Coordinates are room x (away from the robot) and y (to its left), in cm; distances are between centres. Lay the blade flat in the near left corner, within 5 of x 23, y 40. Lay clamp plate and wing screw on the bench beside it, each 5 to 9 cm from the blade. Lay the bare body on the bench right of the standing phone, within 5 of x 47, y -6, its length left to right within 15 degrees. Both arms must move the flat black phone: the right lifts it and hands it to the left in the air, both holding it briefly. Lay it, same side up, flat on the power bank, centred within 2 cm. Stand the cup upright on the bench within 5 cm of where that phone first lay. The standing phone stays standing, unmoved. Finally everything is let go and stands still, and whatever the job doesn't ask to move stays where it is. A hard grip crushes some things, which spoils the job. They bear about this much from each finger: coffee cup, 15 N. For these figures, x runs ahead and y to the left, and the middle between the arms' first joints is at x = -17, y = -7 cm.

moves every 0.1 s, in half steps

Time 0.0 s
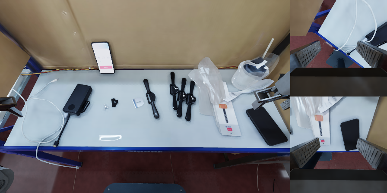C559 R600609302501600497600499499083e611578257 L388607289500600502577499563082e400585252

L505498509501504502500e501498502
R500498503 L522496531506518501500e504496505
R500496503 L544492559510536503500e507490512
L569486581514550505500e509484518
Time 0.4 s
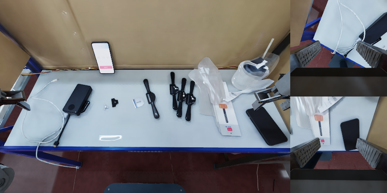C559 R600609302501600497600499499082e611578257 L394606298499600507588498547082e400584254

L597484594517562505500e513478523
L625488598516572508500e515474526
L653492591515578506500e516468530
L672500574512582506500e520464532
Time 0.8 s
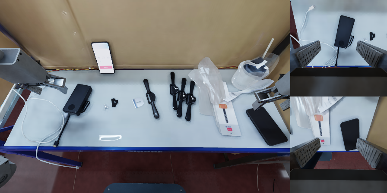C559 R600609302501600497600499499082e611578257 L423604319502598518600499492082e403577260

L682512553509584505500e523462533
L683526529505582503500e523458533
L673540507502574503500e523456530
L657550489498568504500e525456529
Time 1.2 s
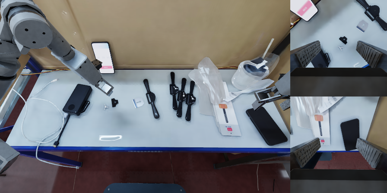C559 R600608302501600497600499499082e611578257 L462611324511598517577502436082e408569267

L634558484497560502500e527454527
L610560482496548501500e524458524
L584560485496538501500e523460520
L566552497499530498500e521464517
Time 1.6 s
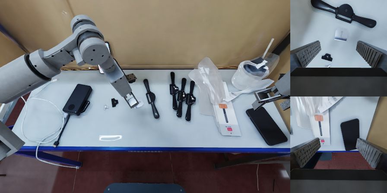C559 R600608302501600497600499499082e611578257 L484624322516598509551500414082e413559272

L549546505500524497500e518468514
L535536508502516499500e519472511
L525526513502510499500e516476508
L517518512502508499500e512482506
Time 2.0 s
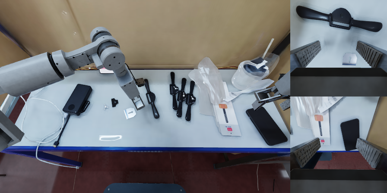C559 R600608302501600497600499499082e611578257 L490632325518598508541500409082e416554275

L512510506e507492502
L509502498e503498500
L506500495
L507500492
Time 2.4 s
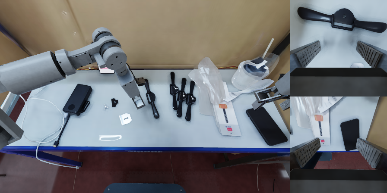C559 R600608302501600497600499499082e611578257 L490633326518598509540501408082e417553275

L507500492
L508500494
L508500494
L505500496
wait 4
L485504471497504505500e490508497
L447506412489508521500e475520494
L415504381487510533500e468528492
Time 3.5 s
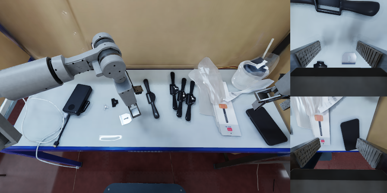C559 R600608302501600497600499499082e611578257 L483633313508600502536500407082e415555275

L428498412493510526500e474524493
L468500466497504510500e489512496
L498502494
hold
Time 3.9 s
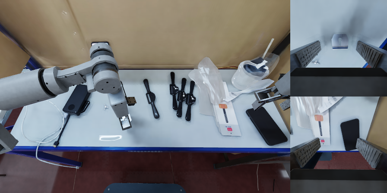C559 R600608302501600497600499499082e611578257 L476633305499600500533500406082e412558274

hold
hold
L502500499500498500478
L502502499500498500478
L502502496500498500484
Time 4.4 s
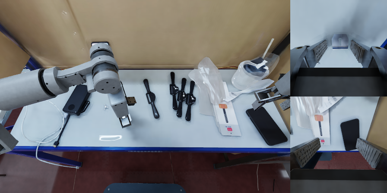C559 R600608302501600497600499499082e611578257 L476633305499600500534501406056e412558274

L502502496498496501500
L502502499498496501505
L502502499e493488508
L502504499e492488509
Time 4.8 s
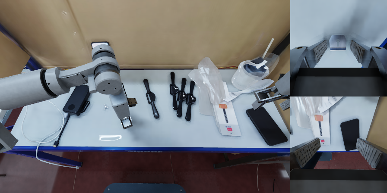C559 R600608302501600497600499499082e611578257 L477634304499600499536499407057e412557274

L497504502
hold
L500504500
L500506500
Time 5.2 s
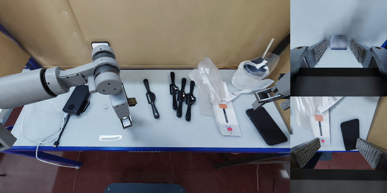C559 R600608302501600497600499499082e611578257 L477634304499600500536500407057e412556274

L502506499
Le495490507
L500504500e493488508
L497504502
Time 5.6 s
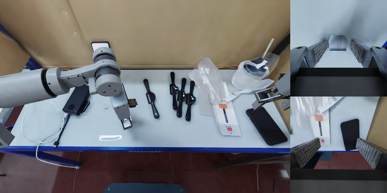C559 R600608302501600497600499499082e611578257 L477636304499600499536500407058e411555275

L500504500
L500500500
L500500500
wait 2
L500500500500500500495
L500500500500500500495
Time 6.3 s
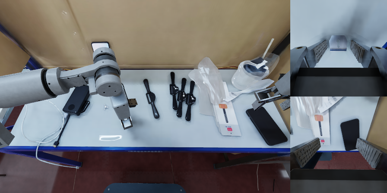C559 R600608302501600497600499499082e611578257 L477636304499600500536500407056e411555275

L500500500500500500495
L500500500500500500493
L500502500500500500493
L502500499500500500493
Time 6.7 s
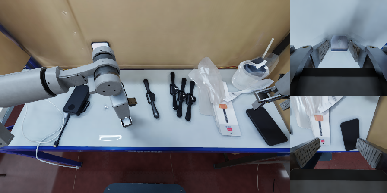C559 R600608302501600497600499499082e611578257 L477635305500600500536500407048e411555275

L499500498500500500493
L499502498500500500493
L500502500500500500493
L500502500500500500493
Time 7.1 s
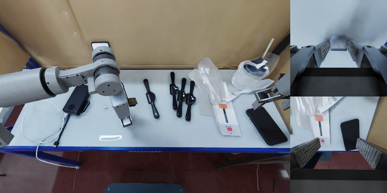C559 R600608302501600497600499499082e611578257 L477635305500600500536500407044e411555275

L499502498500500500495
L497502500498500501507
L500490500
L500478500
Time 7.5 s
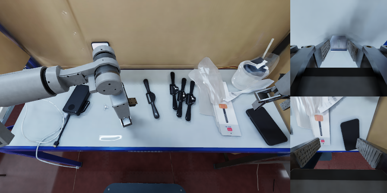C559 R600608302501600497600499499082e611578257 L477634304499600499536500407044e411554276

L500458500
L500444500
L502466503
L501492504
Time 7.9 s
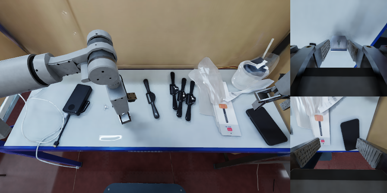C559 R600608302501600497600499499082e611578257 L477626304499600500536500407044e411551277

hold
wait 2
L495498497500502500500e492504499
L483492491498508497500e480514498
L463488486495514497500e464526493
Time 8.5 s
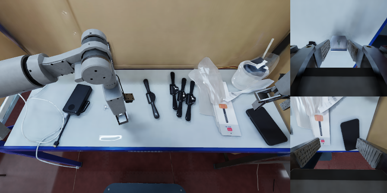C559 R600608302501600497600499499082e611578257 L474625303500600498532498405044e408553277

L444480483493520495500e452538487
L425472485492524493500e438546480
L405470488494524492500e429550474
L383466493498522491500e419556465
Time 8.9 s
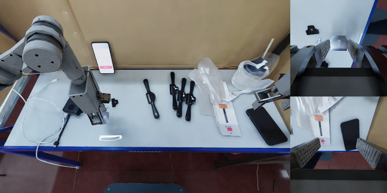C559 R600608302501600497600499499082e611578257 L455619300503600494512494401044e394563272

L359466499501518492500e415556457
L339468496503514495500e415552450
L327470490506510498500e417548446
L322472480506506501500e422542442
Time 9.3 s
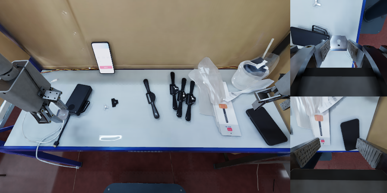C559 R600608302501600497600499499082e611578257 L419612298504600497500497400044e377573261

L329476469504502502500e430534443
L345480464504500505500e438528447
L368484461504498505500e450520453
L402488465502498503500e463514463
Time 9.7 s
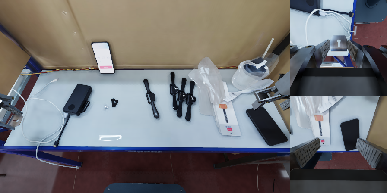C559 R600608302501600497600499499082e611578257 L388607291501600499499499400044e365579251

L444494478e478508479
L481498492e492502493
hold
hold
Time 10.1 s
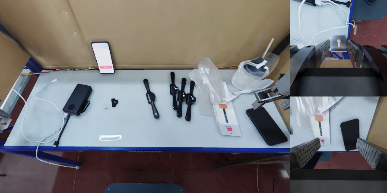C559 R600608302501600497600499499082e611578257 L383606289500600500500500400044e362580248

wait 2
L501516502e497506490
L501556502e483518462
L495600497499498498500e471530431
L483624488e467532416
